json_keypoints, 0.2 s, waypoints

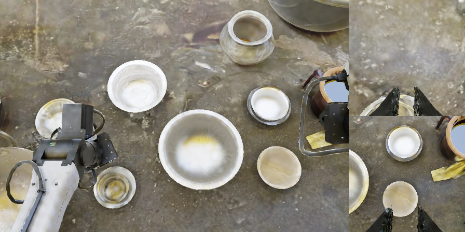R 273 -274 307, 49 0 -87, -1 -100 -1, 26. L 296 204 94, 31 -8 -95, 34 -92 19, 16. Camera 57 34 825, 42 -2 -91, -5 -100 0
{"right": {"points": [214.6, -274.2, 412.0, 273.5, -251.5, 307.4, 273.0, -297.1, 307.2]}, "left": {"points": [258.2, 213.3, 207.4, 301.8, 187.6, 97.0, 289.3, 221.0, 90.3]}}

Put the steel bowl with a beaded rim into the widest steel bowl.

{"right": {"points": [214.6, -274.2, 412.1, 273.6, -251.2, 307.6, 273.1, -297.2, 307.4]}, "left": {"points": [299.7, 216.0, 211.3, 358.5, 177.1, 112.5, 344.8, 207.6, 98.9]}}
